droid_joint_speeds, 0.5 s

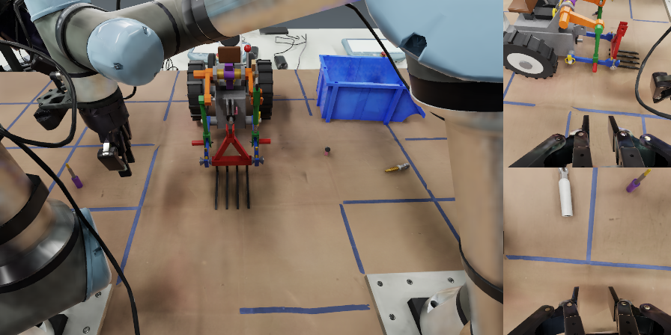R joints 142 -61 84 -114 -92 -43, 320 230 139, 0 0 -100, 100 9 0, 38. L joints -60 -90 -108 -91 57 120, 478 323 252, 3 -62 -79, -100 -9 3, 25. Camera -127 -1 562, 71 -5 -70, -5 -100 1

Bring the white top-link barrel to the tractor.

[0.16, 0.33, -0.42, 0.13, 0.05, 0.08, 0.57, 0.00, 0.00, 0.00, 0.00, 0.00, 0.00, 0.72]
